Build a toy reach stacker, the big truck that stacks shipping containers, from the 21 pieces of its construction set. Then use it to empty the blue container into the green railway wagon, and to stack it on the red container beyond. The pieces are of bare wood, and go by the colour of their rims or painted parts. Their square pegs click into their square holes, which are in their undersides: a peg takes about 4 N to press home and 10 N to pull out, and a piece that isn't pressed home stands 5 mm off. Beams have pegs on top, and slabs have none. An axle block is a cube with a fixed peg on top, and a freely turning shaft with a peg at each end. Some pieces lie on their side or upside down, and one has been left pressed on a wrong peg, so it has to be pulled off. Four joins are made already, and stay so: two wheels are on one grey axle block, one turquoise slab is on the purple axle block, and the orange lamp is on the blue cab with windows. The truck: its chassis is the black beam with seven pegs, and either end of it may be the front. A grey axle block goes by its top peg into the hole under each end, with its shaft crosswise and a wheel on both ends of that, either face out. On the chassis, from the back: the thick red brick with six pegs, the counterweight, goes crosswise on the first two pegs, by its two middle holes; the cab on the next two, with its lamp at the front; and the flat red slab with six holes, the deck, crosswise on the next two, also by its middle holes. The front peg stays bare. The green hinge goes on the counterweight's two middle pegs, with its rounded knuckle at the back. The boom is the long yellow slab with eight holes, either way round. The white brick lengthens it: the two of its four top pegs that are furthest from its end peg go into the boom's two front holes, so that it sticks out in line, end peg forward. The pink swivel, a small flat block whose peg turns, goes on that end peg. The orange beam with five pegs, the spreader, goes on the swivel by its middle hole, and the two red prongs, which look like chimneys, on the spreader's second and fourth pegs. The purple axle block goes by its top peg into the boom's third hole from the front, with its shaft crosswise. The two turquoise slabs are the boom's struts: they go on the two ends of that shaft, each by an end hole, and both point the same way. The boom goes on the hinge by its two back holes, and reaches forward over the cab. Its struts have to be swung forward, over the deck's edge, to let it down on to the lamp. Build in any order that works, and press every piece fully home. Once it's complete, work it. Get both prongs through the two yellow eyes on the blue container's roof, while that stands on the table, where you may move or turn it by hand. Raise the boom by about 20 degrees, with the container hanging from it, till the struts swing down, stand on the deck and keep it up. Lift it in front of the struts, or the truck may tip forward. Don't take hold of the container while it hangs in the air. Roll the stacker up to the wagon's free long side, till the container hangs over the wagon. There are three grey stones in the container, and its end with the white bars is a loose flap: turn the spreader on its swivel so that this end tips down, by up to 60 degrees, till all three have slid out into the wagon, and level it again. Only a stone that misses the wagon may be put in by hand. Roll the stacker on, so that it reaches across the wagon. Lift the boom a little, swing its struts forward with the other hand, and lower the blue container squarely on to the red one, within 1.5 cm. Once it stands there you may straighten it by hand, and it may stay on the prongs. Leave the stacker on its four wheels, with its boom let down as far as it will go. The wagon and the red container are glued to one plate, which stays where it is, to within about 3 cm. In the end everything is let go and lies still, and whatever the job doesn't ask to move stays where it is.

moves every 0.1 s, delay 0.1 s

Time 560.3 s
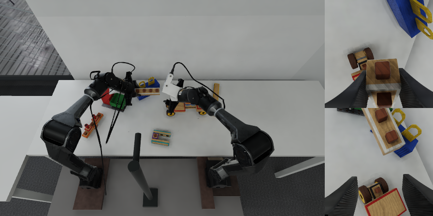C557 R503670377452573549528459587052 L476672385547581535500461592031

R486478506507489497500 L525496507506506504490
R487478505507490498500 L515501509504503503490
R488478504507491498500 L508503510503501502490
R490479502507492499500 L504502512
R493478501507493499500 L501502513503499501490
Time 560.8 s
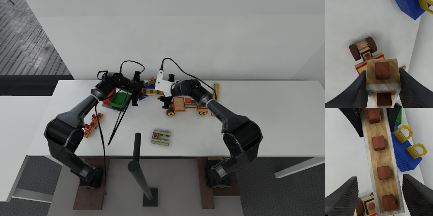C557 R496670381450575543514458590052 L483671383547581534507458591031

R495477500507494500500 L501503513503499501490
R495476500507494500500 L500503513
R495476499507495500500 L500502512
R495475499507495500500 L500500509
R498475498507496501500 L500498506
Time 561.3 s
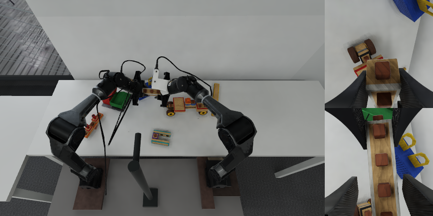C557 R492670383448576540507458590052 L483672385546582535507457590031

R502475497507497501500 L500498504
R503476496507498501500 L500499502
R504475496507499502500
R504475496507499502500
R504475496507499502500
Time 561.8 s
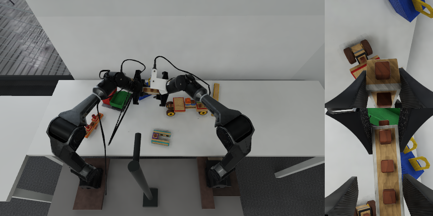C557 R492670383448576539505457590052 L483672386546581536506456590031

R504477496506499502500
R503483497504500501500
R502491499
R501497500
hold
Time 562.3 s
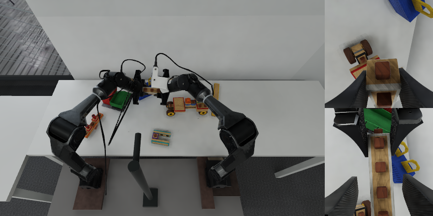C557 R492665382446573542505453588052 L483672386546581536506456590031

hold
hold
hold
R494505505501499500500
R490510508
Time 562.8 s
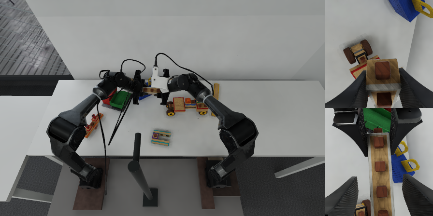C557 R492664382447573542505453588052 L483672386546581536506456590031

R487512511
R488513511
R490511510
R491509508
R492509508
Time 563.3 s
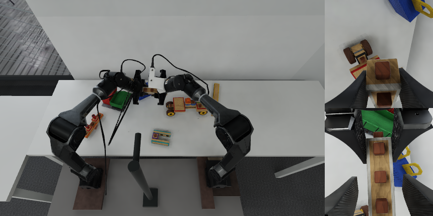C557 R488669385447574542504453588052 L483672386546581536506456590031

R492508507
R493507507
R494507506
R494506506
R495504505
